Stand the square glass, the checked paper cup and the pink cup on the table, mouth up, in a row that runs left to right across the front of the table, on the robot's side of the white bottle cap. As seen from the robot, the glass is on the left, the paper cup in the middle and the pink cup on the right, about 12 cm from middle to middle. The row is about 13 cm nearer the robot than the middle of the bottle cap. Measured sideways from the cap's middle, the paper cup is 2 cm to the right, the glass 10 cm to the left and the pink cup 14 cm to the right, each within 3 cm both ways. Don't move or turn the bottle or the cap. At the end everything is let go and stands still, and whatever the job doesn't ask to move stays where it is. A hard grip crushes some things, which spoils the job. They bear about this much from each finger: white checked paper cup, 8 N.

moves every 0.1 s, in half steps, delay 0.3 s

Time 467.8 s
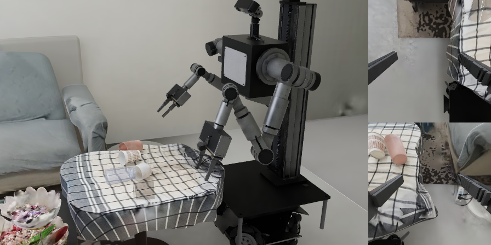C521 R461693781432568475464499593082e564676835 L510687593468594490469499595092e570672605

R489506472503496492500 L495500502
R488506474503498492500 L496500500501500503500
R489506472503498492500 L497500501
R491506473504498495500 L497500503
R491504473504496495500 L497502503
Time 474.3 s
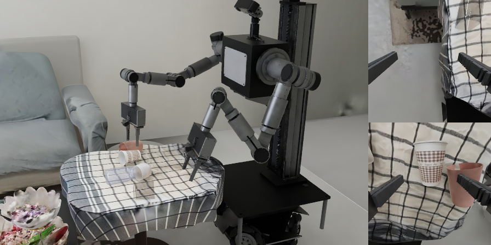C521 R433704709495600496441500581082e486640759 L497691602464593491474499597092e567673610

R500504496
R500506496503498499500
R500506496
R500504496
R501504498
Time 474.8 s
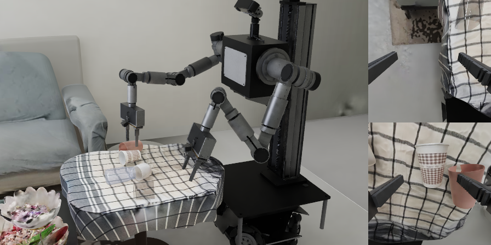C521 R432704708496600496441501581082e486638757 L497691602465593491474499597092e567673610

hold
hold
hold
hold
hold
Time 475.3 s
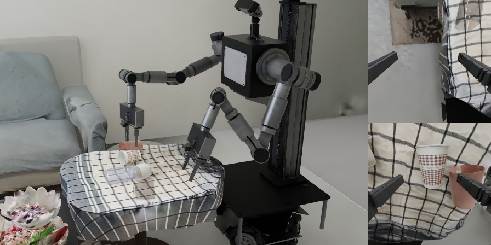C521 R432705707497600496441501581082e487635755 L497691602465593491474499597092e567673610

hold
hold
Re496504505
Re495504507
Re495504507
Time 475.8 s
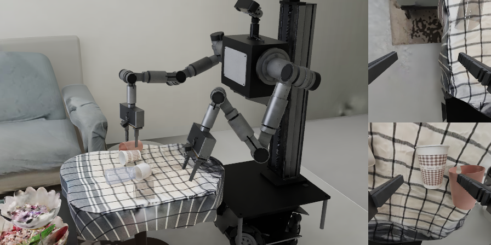C521 R432705707496600497441500581082e487635755 L497691602465593491474499597092e567673610

R496512499501500503500
R494524498500498504500
R494526498502498507500
R494528500502500507500
R494526500502500505500
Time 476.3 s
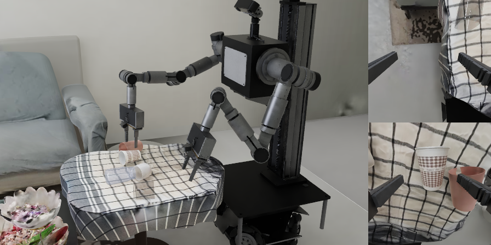C521 R431706707495600497440500580082e488635755 L497691602465593491474499597092e567673610

R494528500502500505500
R494524498500500504500
R494524500500500504500
R494526500
R496528500
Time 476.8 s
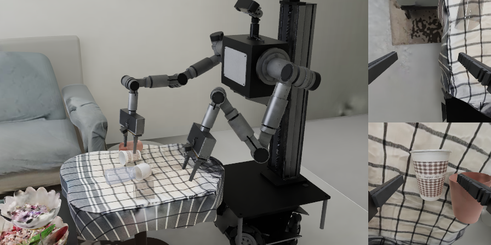C521 R429713706489599498440495580082e489638755 L497691602465593491474499597092e567673610

R496528500501500503500
R494526500
R496526499501498503500
R497518501e503502499
R497512501
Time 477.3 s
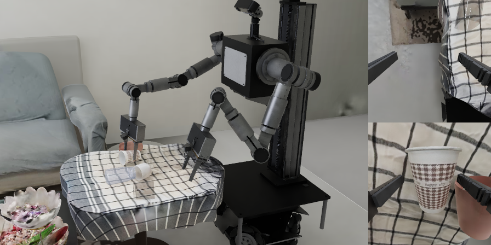C521 R429721706487599499440493580082e489639755 L497691602465593491474499597092e567673610

R498510499
R498506499500500500495
R500502500500500500495
R500500500500500500495
R500500500500500500495
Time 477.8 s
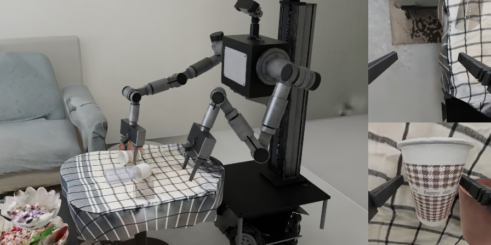C521 R428725706486599500439492579081e489638755 L497691602465593491474499597092e567673610

R500498500500500500495
R500500500500500500495
R500500500500500500495
R500500500500500500495
R500500500500500500495
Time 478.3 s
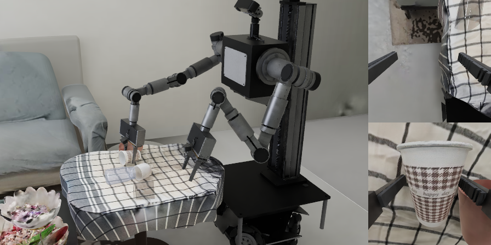C521 R428725706486599499439492579073e488638755 L497691602465593491474499597092e567673610

R500500500500500500495
R500500500500500500495
R500500500500500500495
hold
hold
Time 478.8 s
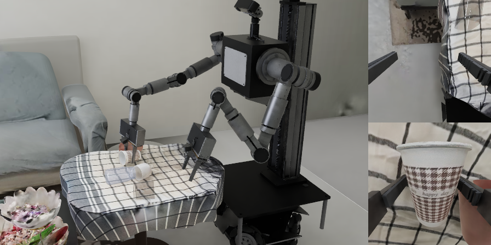C521 R428725706486599499439492579066e488638755 L497691602465593491474499597092e567673610

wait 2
R500500500500500500495
R500500500500500500495
R500500500500500500495
R500500500500500500495
R500500500500500500495
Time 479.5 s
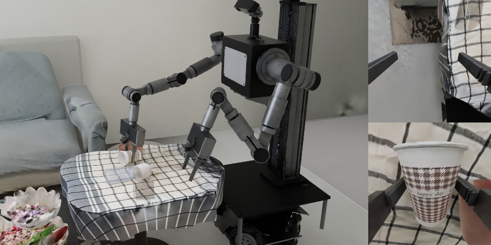C521 R428725706486599499439492579061e488638755 L497691602465593491474499597092e567673610

R500492500500500500509
R500486500
R500474500
R500462500
R500456500
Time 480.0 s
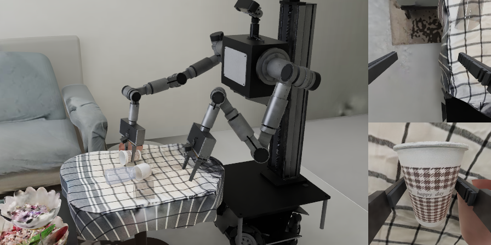C521 R428724706486599499440492579060e488638755 L497691602465593491474499597092e567673610

R502454501
R502474501
R501494498
hold
hold
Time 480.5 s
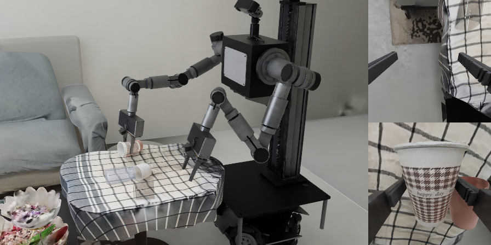C521 R427713706485599499440492579060e490638754 L497691602465593491474499597092e567673610

hold
hold
R510500495492498505500 L492502505499502502500
R521500489485496512500 L484506509
R524500487484496513500 L484508509500504500500
R528504487483494513500 L483506511
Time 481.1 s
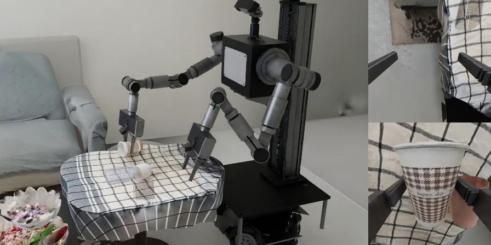C521 R427713706484599498440492579060e492640754 L497691602464593491474499597092e567673610

R528504487483494513500 L481506510499502502500
R528504487485494512500 L481506510
R527502484483494513500 L483508511
R527502484483494513500 L483508511499502502500
R526502486485494512500 L483506511
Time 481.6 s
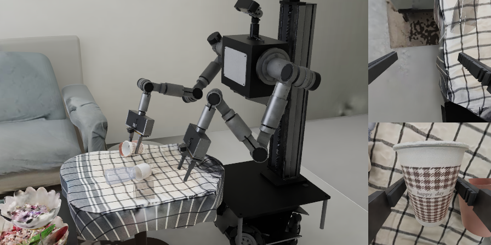C521 R433713703473595482436496577060e510658755 L492693605463593492476499597092e566673611

R526502486483494513500 L484506509500504500500
R528502487483494513500 L481506510
R528502489485496512500 L481506510499502502500
R526502486483494513500 L481506510
R526502486483494513500 L483508511499502502500
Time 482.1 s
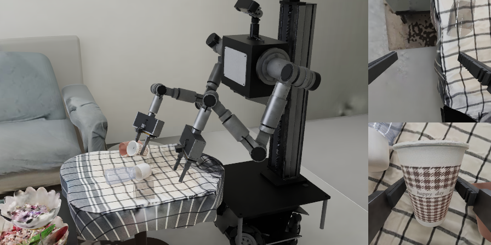C521 R440713699463586466432500573060e526668759 L488695607462592492478499598092e565673612

R526502488483494511500 L483506511
R524502487483494513500 L483506511500502500500
R526502488483494513500 L483508511500504500500
R528502489485494512500 L481506510
R526500488484496513500 L481506510499502502500
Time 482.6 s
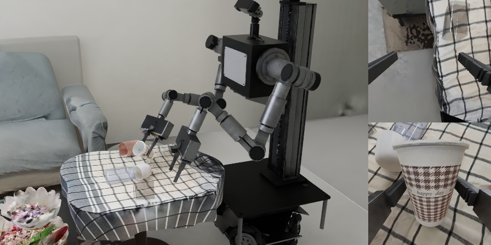C521 R446712695456575450428503569060e541674765 L483697610461592493480499598092e564673614

R526502488483494513500 L483506511
R526502488483494513500e528520553 L483506511
R525502490484496513500 L481506510499502502500
R526502488484494513500 L481506510
R526502488483494511500 L483508511499504502500
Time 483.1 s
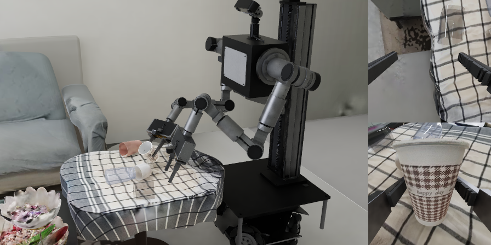C521 R453712691450560437424504565060e552678775 L478699613460591493482499598092e563672615

R525502490483494511500 L483506511
R525502490483494513500 L483506511
R525502490484494513500 L481506510
R525502490485494512500 L481506510499502502500
R525502490483494513500 L481506510
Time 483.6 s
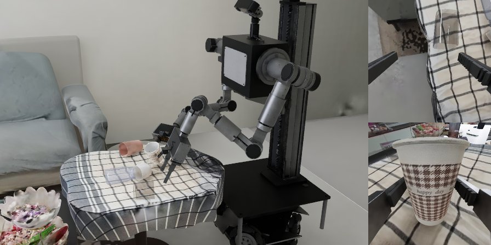C521 R459711688447542426420504560060e555683790 L474701616459591494484499599092e561672616

R522502491484494513500 L483506511499504502500
R520502492484496513500 L483506511
R521502490484496513500 L484506509
R517504494487494512500 L484506509
R510500497493496508500 L489504507
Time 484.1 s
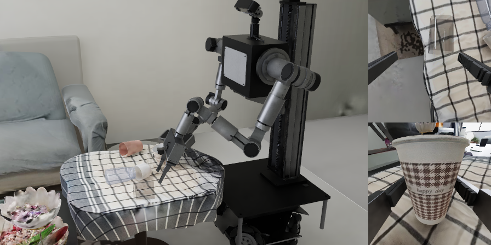C521 R467712684448524418416503554060e543686809 L469702619457590494485500599092e560671617

R508502495495498507500 L489504507499502502500
R514502492491498507500 L486504508
R515504493491496507500 L486504508
R511502493493496508500 L487504506
R506502496e514504492 L489504507500502500500
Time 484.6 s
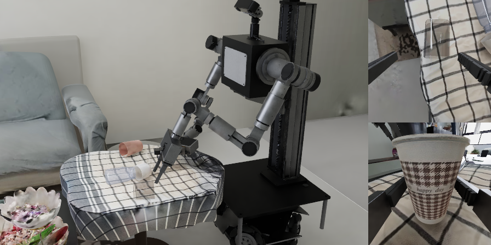C521 R472712682449511415414502552060e527685816 L465704621457590494487500599092e558670618

R505504498e527506495 L489502507
R507506498 L489502507
R505504498 L492502505
L492504504
R503502499 L492504504499502502500
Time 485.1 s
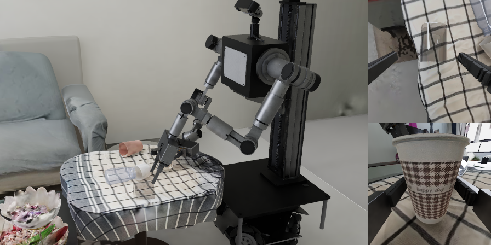C521 R473713681450505413413500550060e525685815 L462705622456590494487500599092e557669619

Re516502497 L497500503
R500504500e517504495 L497502503
R500508500 L495502502
R500508500 L495502502
R500506500 L497502503
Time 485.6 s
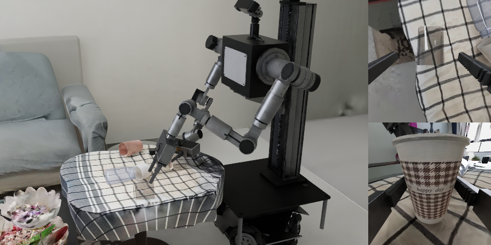C521 R473713681450505413413500550060e526685814 L460705624455589495488500599092e556669620

R500504500 L497502503
R500506500 L497500503
R500506500 L495500502
R500506500e512502496 L496502500
R500504500e514502497 L497502501
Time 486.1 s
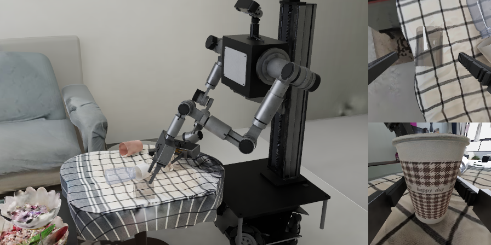C521 R474715681450505414413500550060e527685814 L460706624456590495489500599092e556668620

R500504500 L497500503
R500506500 L495500502
R500506500 L495502502
R501506498 L497502503
R500504500 L497500501500502500500
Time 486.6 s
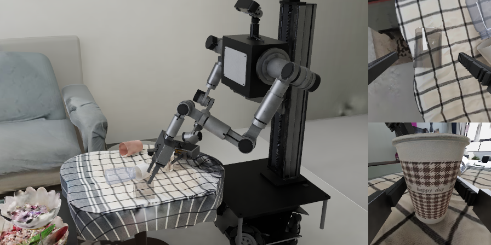C521 R473716681450505414413500550060e529685813 L459706625456590495489500599092e555668620

hold
hold
hold
hold
R500500500500500500533
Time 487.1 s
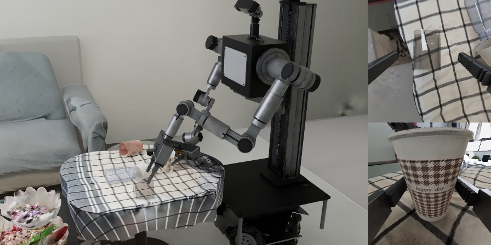C521 R474717681450505414413500550060e529685812 L458706625456589495489500599092e554668621

R500500500500500500533
R500500500500500500523
R500500500500500500510
hold
hold
hold
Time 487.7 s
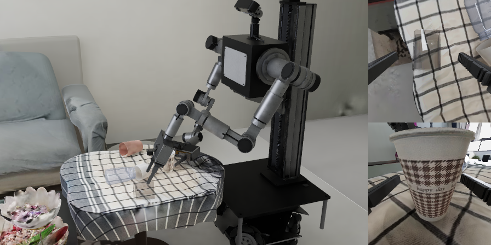C521 R474717681450505414413500550092e529685813 L458706625455589495489500599092e554668621

R504492506
R507484511
R518462526
R524442545
R526436552
R526438552
R517466530
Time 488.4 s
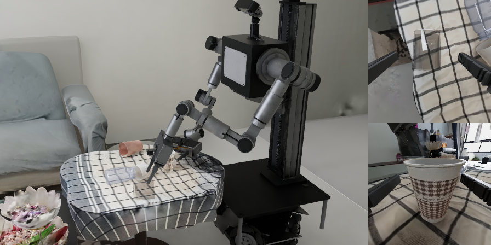C521 R477710685450505413413500550092e532685817 L458706625455589495489500599092e554668621

R505494508
hold
hold
hold
L496512499
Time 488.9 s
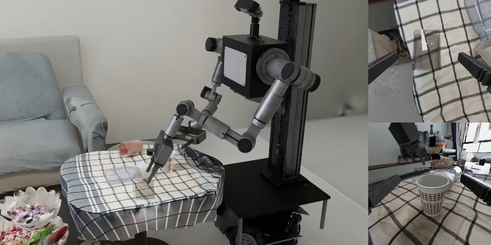C521 R481701693450505413413500550092e540684828 L458706625455589495489500599092e554668621

L492522497
L492526497
L491526497
L491528497
L492520497
L492520497
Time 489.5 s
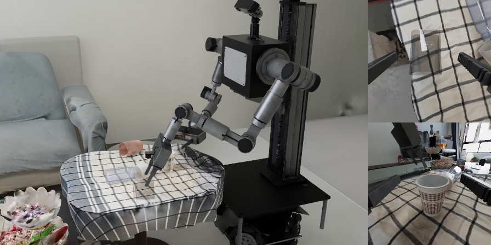C521 R481701693450505413413500550092e540684828 L456710625455589495490500599092e555668621

L490524498
L490524498
L488524498
L488524498
L489520500
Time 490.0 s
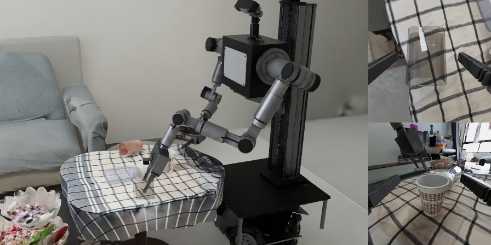C521 R481701693450505413413500550092e540684828 L454717625455589495490500599092e555668621

L494514500
L494510500
L496506499500498500460
L500502500500498500460
L500500500500500500460
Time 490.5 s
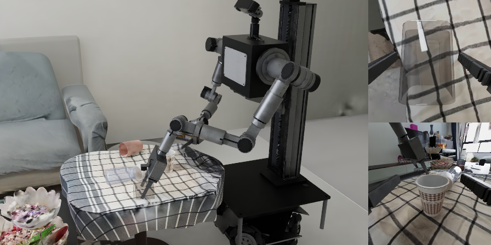C521 R481701693450505413413500550092e540684828 L451723624456590495490500599092e554668621

L500500500500500500460
L500500500500498500460
L500500500500498500460
L500500500500500500460
L500492500
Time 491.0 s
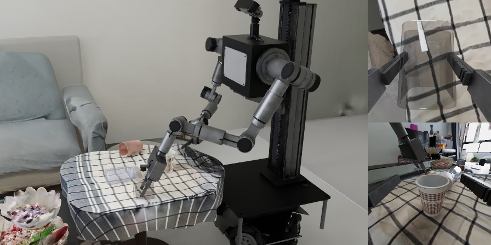C521 R481701693450505413413500550092e540684828 L451723624456589495489501599060e554667621

L500486500
L500472500
L500462500
L498454499
L498452499
